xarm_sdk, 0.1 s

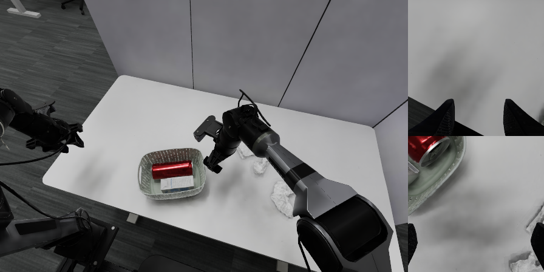R 321 -2 134, 8 16 -98, 95 -32 2, 99. L 202 432 170, 15 -7 -99, 58 -80 14, 41. Camera 25 -39 703, 52 16 -84, 29 -96 0
right.set_servo_cartesian([320.8, -1.9, 134.1, 178.8, -10.1, 71.6])
right.set_gripper_position(844)
left.set_servo_cartesian([201.6, 432.2, 169.7, 171.7, -4.9, 36.4])
left.set_gripper_position(349)

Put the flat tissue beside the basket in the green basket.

right.set_servo_cartesian([352.4, -31.1, 131.9, 178.8, -11.1, 59.1])
right.set_gripper_position(850)
left.set_servo_cartesian([201.5, 432.3, 169.6, 171.8, -4.9, 36.4])
left.set_gripper_position(341)
